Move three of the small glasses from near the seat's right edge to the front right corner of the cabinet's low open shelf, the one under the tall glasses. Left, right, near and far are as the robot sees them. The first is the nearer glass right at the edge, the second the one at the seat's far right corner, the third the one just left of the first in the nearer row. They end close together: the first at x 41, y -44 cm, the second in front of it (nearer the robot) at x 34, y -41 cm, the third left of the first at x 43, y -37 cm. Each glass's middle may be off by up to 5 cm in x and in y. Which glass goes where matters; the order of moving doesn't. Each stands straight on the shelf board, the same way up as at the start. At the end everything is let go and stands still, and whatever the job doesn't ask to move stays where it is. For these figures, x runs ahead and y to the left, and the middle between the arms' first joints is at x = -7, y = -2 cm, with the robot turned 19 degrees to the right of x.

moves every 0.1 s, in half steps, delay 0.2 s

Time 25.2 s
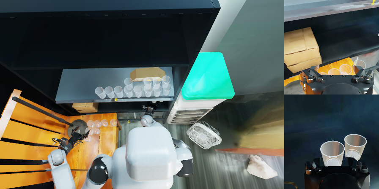C565 R526851396528550582595499469069e567797270 L385804319528559576594500465088e406759183

R451454417500474502500e570486462
R434462418500464500500
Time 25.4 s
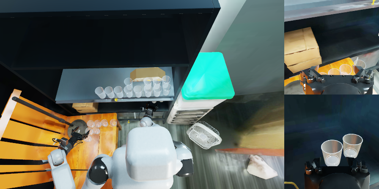C565 R524848390526550583595499470069e570797266 L385804319528559576594500465088e406759183

R414472424500460502500
R405484430500458502506
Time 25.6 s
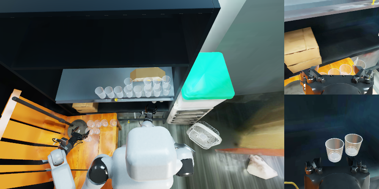C565 R519844382518550585598499480069e577795263 L385804319528559576594500465088e406759183

R403492436500458500506
R403498438500456500500e525490489
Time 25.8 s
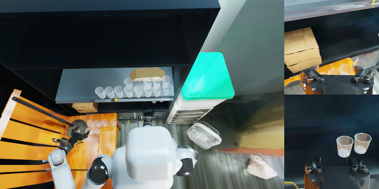C565 R510842375505550586600499495070e582794260 L385804319528559576594500465088e406759183

R405500438500456500500e524490493
R407506437498456500500
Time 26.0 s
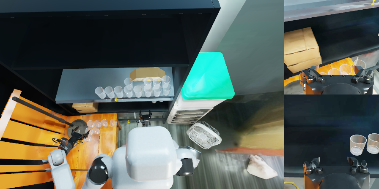C565 R500841368491550586599499511074e585792259 L385804319528559576594500465088e406759183

R405506436498454500500
R408504441500456500500
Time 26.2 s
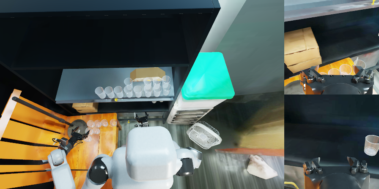C565 R490841362478550584596499526074e587791259 L385804319528559576594500465088e406759183

R407508441500456500500
R407512441500456500500
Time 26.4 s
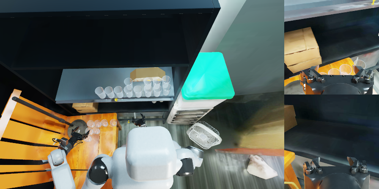C565 R480842356464550579591500542074e590790261 L385804319528559576594500465088e406759183

R412516442500458498500e493500523
R414518442500460498500e483504521
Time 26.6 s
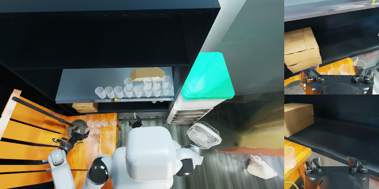C565 R469842349451550572583500556074e590789264 L385804319528559576594500465088e406759183

R412518442500462500500
R426516453500470498500
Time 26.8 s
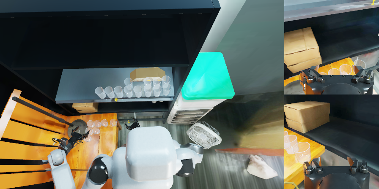C565 R460844343441550564573499568074e590789267 L385804319528559576594500465088e406759183

R439516460500476498500
R453510469500484500500
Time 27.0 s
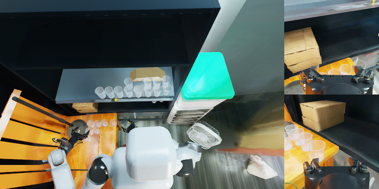C565 R452845337433550556564499577074e587789270 L385804319528559576594500465088e406759183

R468510479498488500500
R482506488498494500500
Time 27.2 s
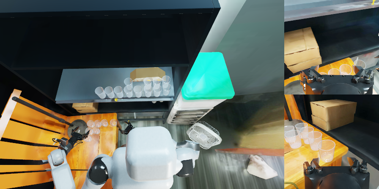C565 R446846334429550550558499582074e585790272 L385804319528559576594500465088e406759183

R497502497
hold
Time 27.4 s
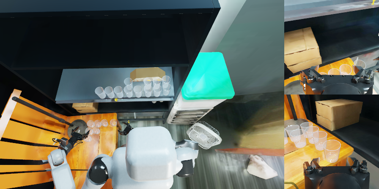C565 R443847332428550548555500584074e584790273 L385804319528559576594500465088e406759183

hold
hold
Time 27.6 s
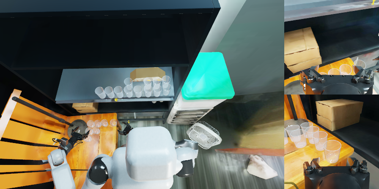C565 R443847332428550548555499584074e583790273 L385804319528559576594500465088e406759183

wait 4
R489508506
R479516514
R466524523
R461530530
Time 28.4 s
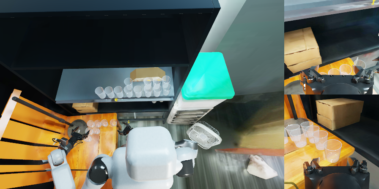C565 R442848332428550547555500584074e582791274 L385804319528559576594500465088e406759183

R458534532
R458536532
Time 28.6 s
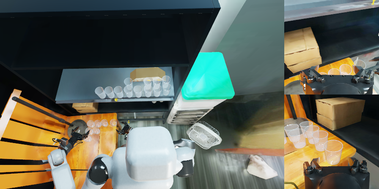C565 R438850334428550547555500584074e578792275 L385804319528559576594500465088e406759183

R465530527
R473524523
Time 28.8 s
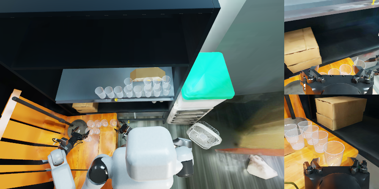C565 R433853337428550547555500584074e573793277 L385804319528559576594500465088e406759183

R482518517
R487512513
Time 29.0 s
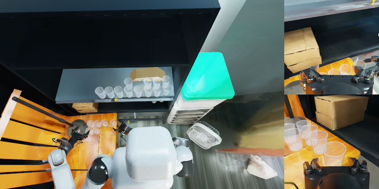C565 R430856340428550547555500584074e568794279 L385804319528559576594500465088e406759183

R494506507
R497502503
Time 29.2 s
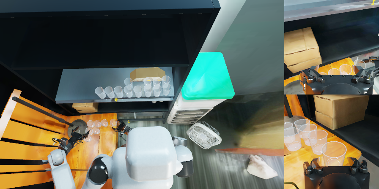C565 R428858341428551547555500584074e566795279 L385804319528559576594500465088e406759183

hold
hold
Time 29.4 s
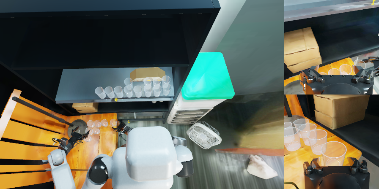C565 R428858341428551547555500584074e565795280 L385804319528559576594500465088e406759183

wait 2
R498500502502500500468
R498500502502500500468
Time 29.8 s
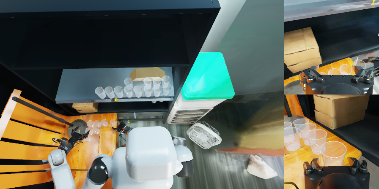C565 R428858342428551547555500584074e565795280 L385804319528559576594500465088e406759183

R500500502500500500477
R500500502500500500489
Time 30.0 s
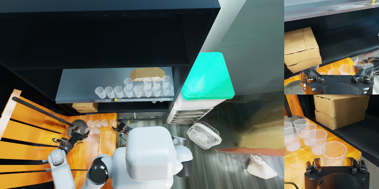C565 R427858342428550548555499584060e565795280 L385804319528559576594500465088e406759183

R500500502500500500489
R500500500500500500489
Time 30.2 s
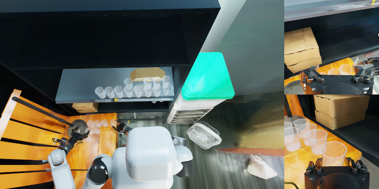C565 R427858342428550548555499584054e565795280 L385804319528559576594500465088e406759183

hold
R505482497
R509466496
R523442497500506500490
R537428498500510502490
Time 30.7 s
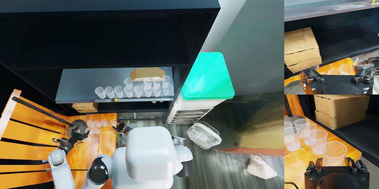C565 R428857341428551547554499584054e566794280 L385804319528559576594500465088e406759183

R570440509501520504490
R601460526502530502490
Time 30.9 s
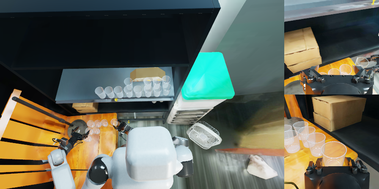C565 R431852341430551549557499582054e570794278 L385804319528559576594500465088e406759183

R618482532500534500490
R616482533500536502490
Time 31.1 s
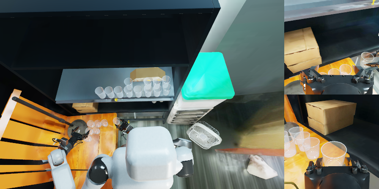C565 R440847343434550556564499577054e575793275 L385804319528559576594500465088e406759183

R617486536500538502490
R617488536500538502490
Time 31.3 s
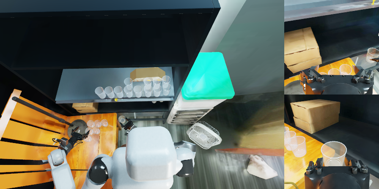C565 R452845347442551564573498568054e581793269 L385804319528559576594500465088e406759183

R617490536500540502490e518498434
R619492536502542500490e510500435
